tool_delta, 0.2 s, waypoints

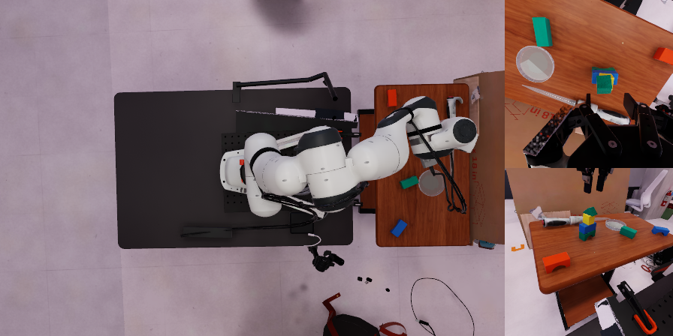R 562 1858 56, 4 100 0, -38 1 93, 54. Camera 2018, -3 100 -3, 100 3 0

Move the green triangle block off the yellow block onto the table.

R498502508499503494499
